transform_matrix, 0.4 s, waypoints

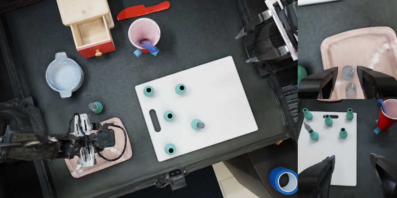R -15 -263 219, -5 76 -65, 100 7 0, 61. L -110 189 28, -6 -37 -93, -99 16 0, 34. Camera -106 25 753, 8 -3 -100, -32 -95 0
right matrix: -0.051 0.997 -0.052 -0.015 0.649 0.073 0.757 -0.263 0.759 0.005 -0.651 0.219; gripper: 0.061
left matrix: -0.152 -0.986 -0.062 -0.110 -0.914 0.164 -0.371 0.189 0.376 0.000 -0.927 0.028; gripper: 0.034

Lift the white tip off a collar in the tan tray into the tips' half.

left matrix: -0.152 -0.986 -0.063 -0.109 -0.913 0.165 -0.372 0.192 0.377 0.001 -0.926 0.048; gripper: 0.035
